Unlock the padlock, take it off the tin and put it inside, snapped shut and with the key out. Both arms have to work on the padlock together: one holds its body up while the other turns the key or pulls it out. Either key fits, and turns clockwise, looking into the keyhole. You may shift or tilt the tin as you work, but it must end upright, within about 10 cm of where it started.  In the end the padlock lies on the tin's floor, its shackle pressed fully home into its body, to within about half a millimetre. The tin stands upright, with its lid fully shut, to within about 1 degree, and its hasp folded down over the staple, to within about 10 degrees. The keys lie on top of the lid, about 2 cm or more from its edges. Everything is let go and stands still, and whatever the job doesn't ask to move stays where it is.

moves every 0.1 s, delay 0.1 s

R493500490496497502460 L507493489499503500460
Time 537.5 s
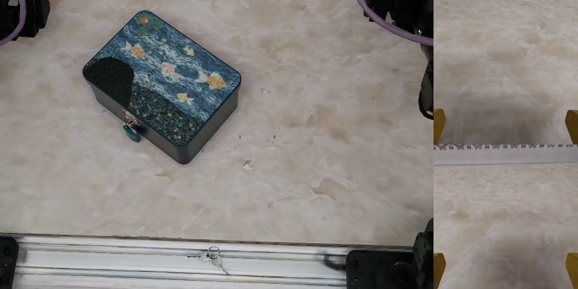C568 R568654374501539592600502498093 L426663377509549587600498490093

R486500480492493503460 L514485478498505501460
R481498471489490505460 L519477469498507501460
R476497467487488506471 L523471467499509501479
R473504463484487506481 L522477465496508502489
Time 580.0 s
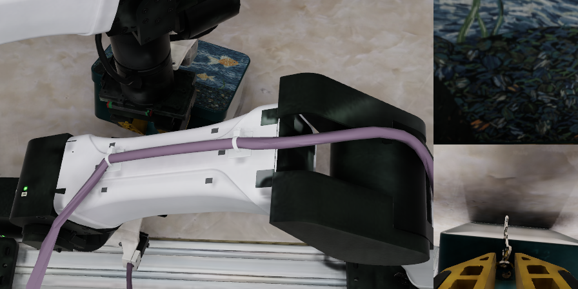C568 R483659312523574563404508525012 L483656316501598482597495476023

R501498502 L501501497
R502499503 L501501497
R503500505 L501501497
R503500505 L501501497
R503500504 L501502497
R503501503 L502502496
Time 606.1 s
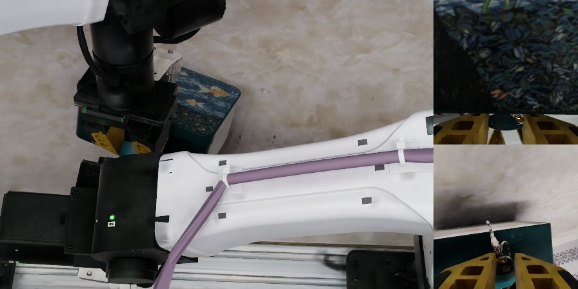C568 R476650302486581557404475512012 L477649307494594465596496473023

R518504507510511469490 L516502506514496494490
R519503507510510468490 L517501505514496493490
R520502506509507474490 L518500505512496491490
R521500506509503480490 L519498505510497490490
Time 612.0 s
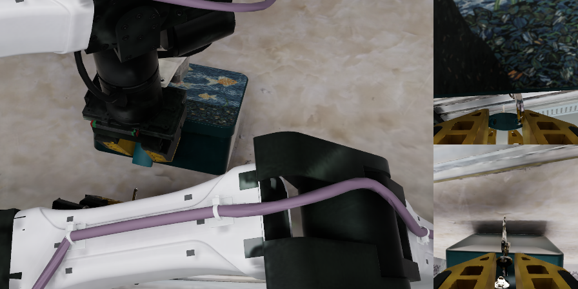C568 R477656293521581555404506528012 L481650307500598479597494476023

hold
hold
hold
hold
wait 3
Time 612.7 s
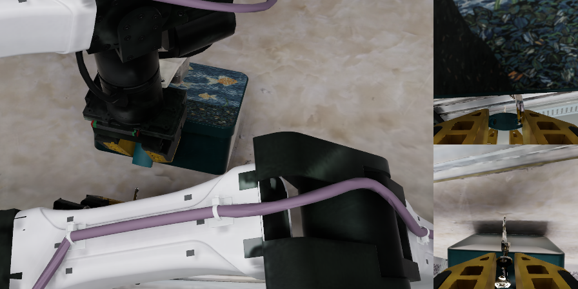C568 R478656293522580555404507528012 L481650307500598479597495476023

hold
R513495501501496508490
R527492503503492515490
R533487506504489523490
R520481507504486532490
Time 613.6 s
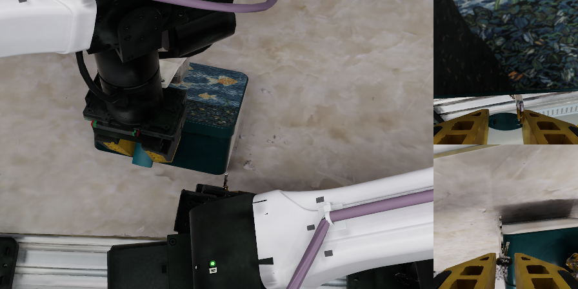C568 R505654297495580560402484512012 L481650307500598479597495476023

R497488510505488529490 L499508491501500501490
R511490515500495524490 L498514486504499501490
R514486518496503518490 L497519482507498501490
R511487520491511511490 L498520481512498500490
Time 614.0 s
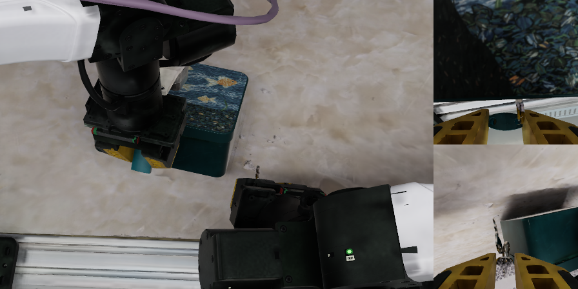C568 R514653300476576561406467504012 L480653305498598480597497476023

R518496518487514504490 L498520483516497498490
R526502516484516499490 L498521483517496498490
R529502515482516497490 L498522484518495497490
R528500514481516498490 L499521486517495497490
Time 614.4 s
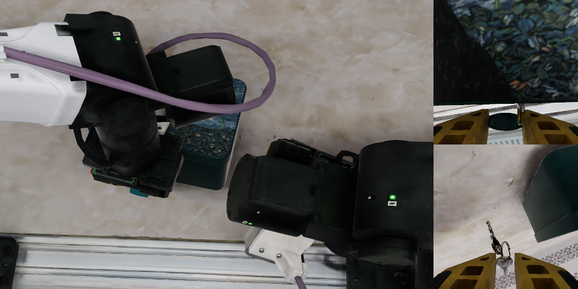C568 R524653308486582556409468525012 L479660301498600497597501475023

R525496515481516499490 L499519489517495496490
R523494516482515500490 L499516495516495496490
R522495516483514500490 L499514499516496495490
R522497517483514499490 L499509507517497494490
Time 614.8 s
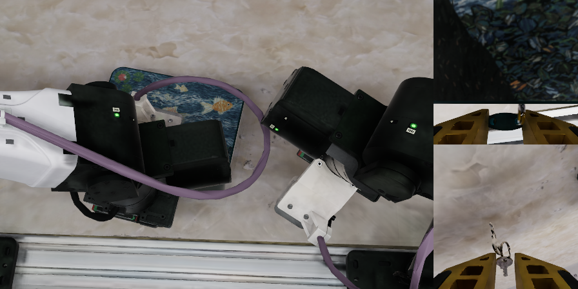C568 R538654313504591542417480552012 L479666298499599514597504477023

R523499518482513499490 L500506514519497493490
R523498520483513499490 L501502522521498492490
R521498521484512499490 L503498526523498491490
R510496516490507501490 L505494523519498491490
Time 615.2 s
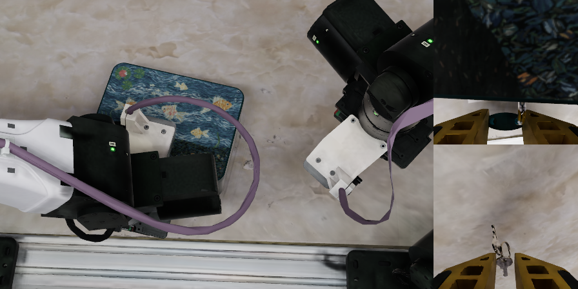C568 R551655318517596521430497571012 L477671300500596528597506478023

R499496511495502503490 L506492524519499491490
R492496506499499504490 L506492526520499491490
R490496506500498505490 L505493527519499492490
R490496507501499505490 L505492526517500492490
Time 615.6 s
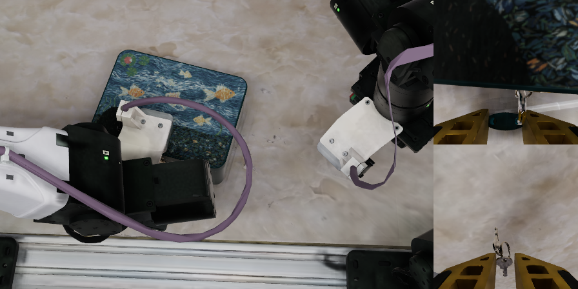C568 R555655320520597513433504574012 L477672305503592540598506479023

R490495508501499505490 L505489518513501493490
R489495508501499505490 L504487512510500494490
R491496507501500504490 L503482509508500495490
R494498505 L503480508508500495490
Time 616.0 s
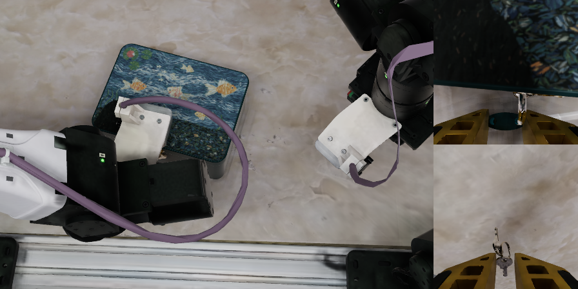C568 R554654320518598513432502573012 L478672309505589546598505479023

R497500503 L503479508507500495490
R498500503 L504478508507500495490
R498499503 L503478507506500496490
R499499503 L503476507506500497490
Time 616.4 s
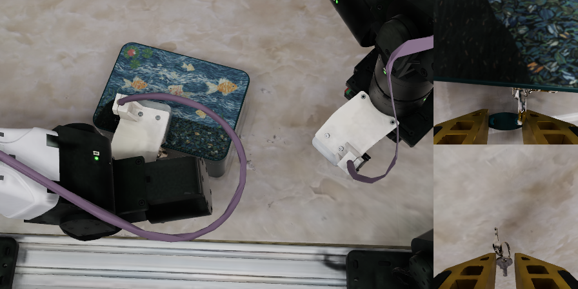C568 R553654321516598512432502573012 L478670309507588547598503480023

R499500503 L502477506506500497490
R499500503 L501480506506500497490
R499500502 L500483506506500497490
R499500502 L500485506505500498490
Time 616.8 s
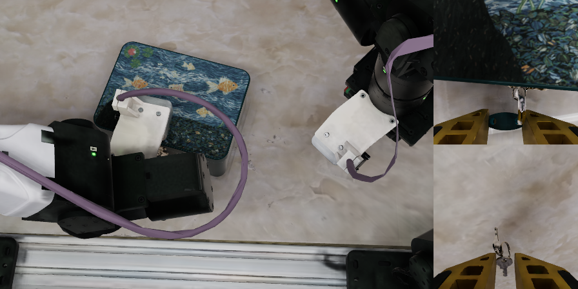C568 R553654321516598512432502573012 L479668309507588547598503480023

R500500502 L501485506505500498490
L501485506505500498490
L501487505505500498490
L501492504504500498490
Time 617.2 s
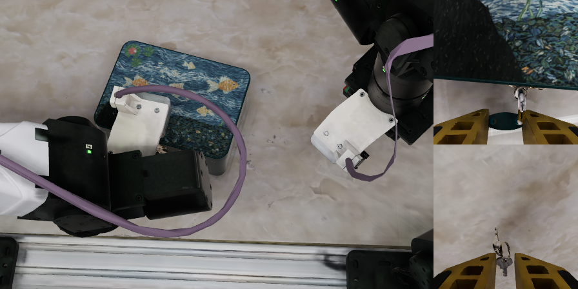C568 R553654321516598513432501573012 L479666310508587549598502480023

L501496502
hold
hold
hold
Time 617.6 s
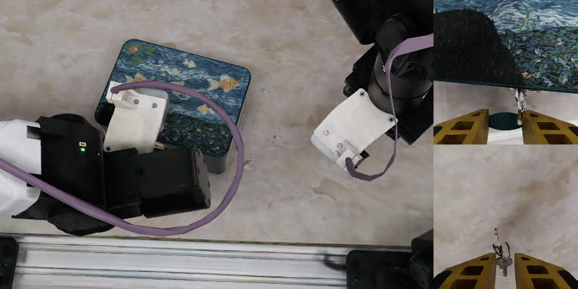C568 R553654321516598513432501574012 L479664311509585552598502480023

hold
L492503497495503501490
L483504496490505502490
L475505496485506503490
L468510495481507505490
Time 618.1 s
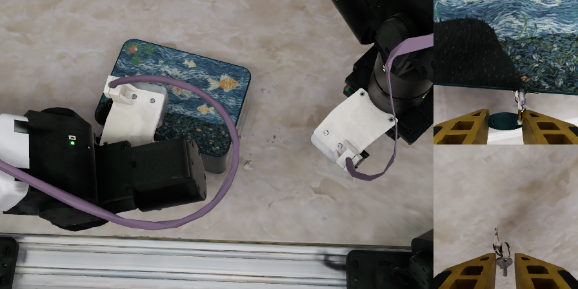C568 R553654321516598513432501574012 L478662312511586550598500478023

L474514492483507506490
L484515490487507506490
L492516490490506505490
L496515492491504504490
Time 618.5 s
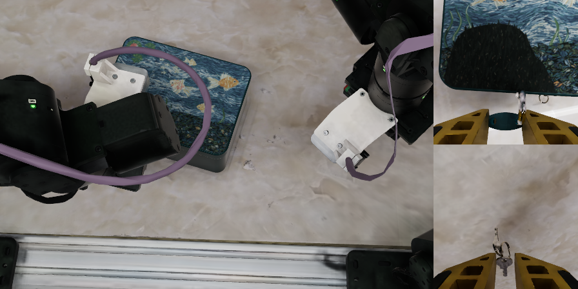C568 R553654321516598513432501574012 L473661314511590543597500475023

L500515492491502503490
L503514494492501503490
L507514495493501503490
L509511498493501502490
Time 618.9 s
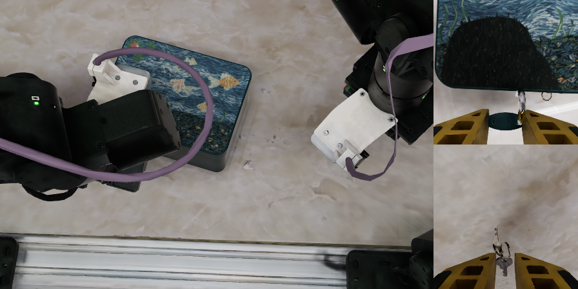C568 R553654321516598513432501574012 L472662314510591541596502473023

L510509500494501501490
L508508501494501500490
L507509500494501500490
L506509500494501500490
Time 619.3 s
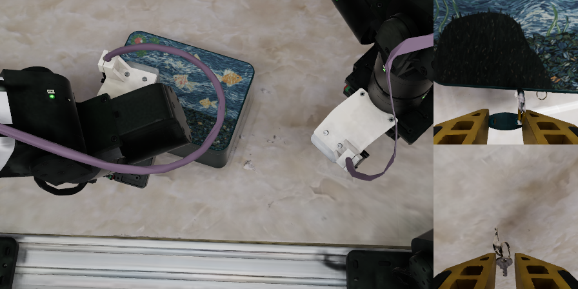C568 R553654321516598513432501574012 L474663315509591540596503473023

L506509500495500500490
L506509499495500499490
L506509497495500499490
L505509497495501500490
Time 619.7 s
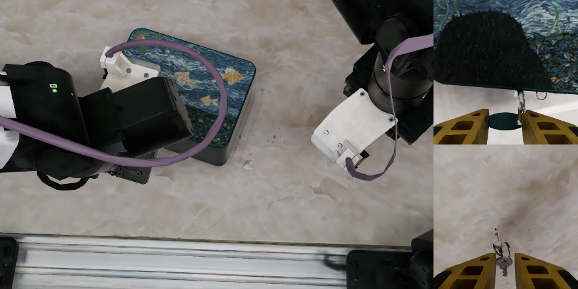C568 R553654321516598513432501574012 L474663316508591540596503473023

L505510496495501500490
L505510496495500500490
L504508497495500499490
L505504498497500498490
L505500499498500497490
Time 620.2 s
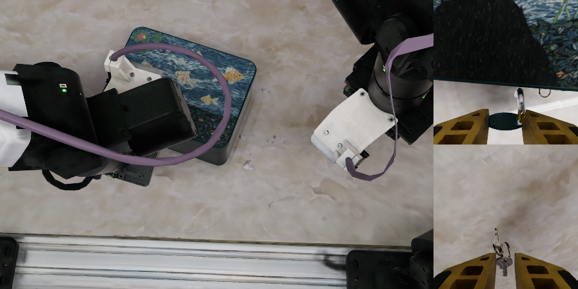C568 R553654321516598513432501574012 L474665316506593536596504473023

L504500499
L503500500
hold
hold
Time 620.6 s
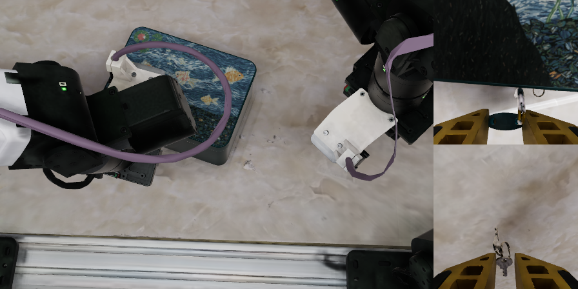C568 R553654321516598513432501574012 L475665315508593535596502473023

hold
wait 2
L496500499501492501490
L493500497501483501490
L492500497501476501490
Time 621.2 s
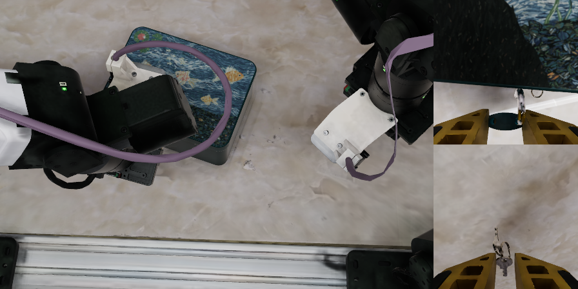C568 R553654321516598513432501574012 L476665315509593535597500475023

L490500499501472502490
L487500501501471503490
L484499502502470504490
L484499503502472505490
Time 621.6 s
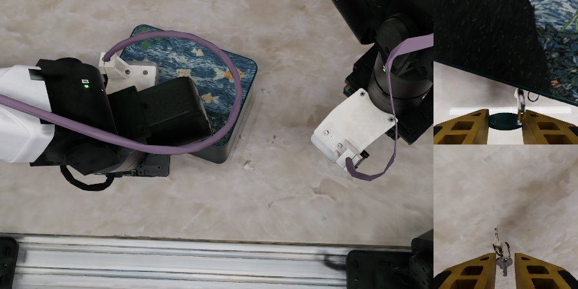C568 R553654321516598513432501574012 L477665315503594534600497499023

L484499504502475506490
L486499505502483506490
L487499505503491507490
L488499505503501507490
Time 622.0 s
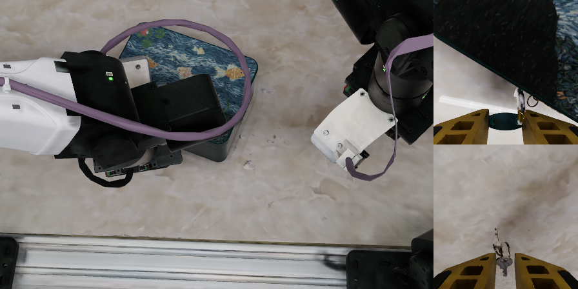C568 R553654321516598513432501574012 L478665316497594534598496518023

L489499506503508507490
L490499506503515506490
L492499505503520505490
L493500504503523504490
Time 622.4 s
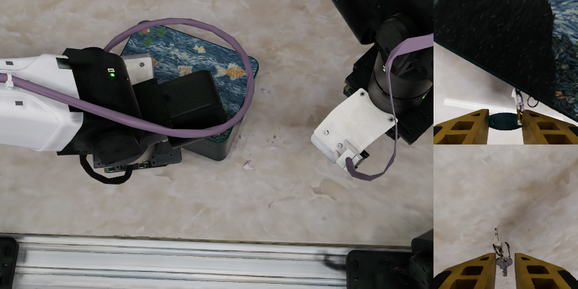C568 R553654321516598513432501574012 L478665317497594534599499511023

L494498504503524503490
L496497504503525501490
L497497503502526501490
L498498502502524500490
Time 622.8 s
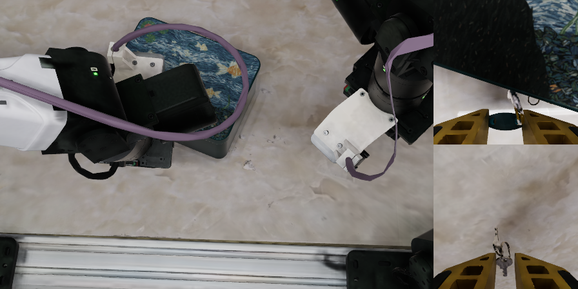C568 R553654321516598513432501574012 L477666319502594535599502488023

L499498502501522500490
L499499502501516500490
L499499501501510499490
L498499499501506499490
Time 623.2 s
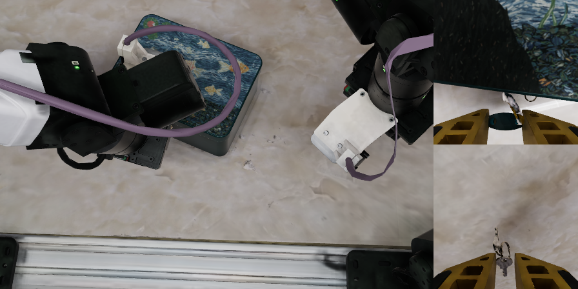C568 R553654321516598513432501574012 L478665320508594534595503470023

L497499498501503499490
L496499497
L495499497
L495499497
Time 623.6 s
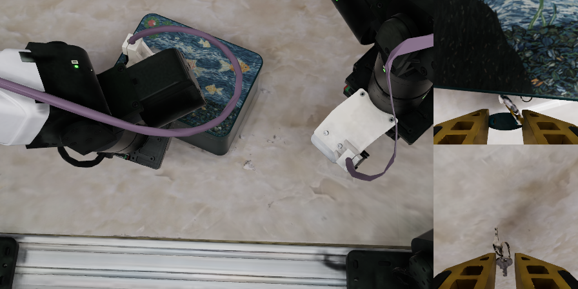C568 R553654321516598513432501574012 L478665321510593534594502467023

L495499497
L497500498
L498500499
hold
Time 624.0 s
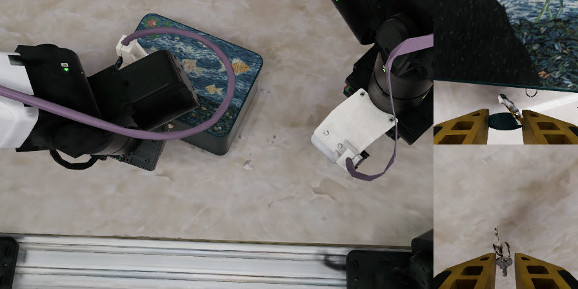C568 R553654321516598513432501574012 L477665320511593535594502467023

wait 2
L498496500493501503490
L495491499486502505490
L494487500480503507490
L492488498476504510490
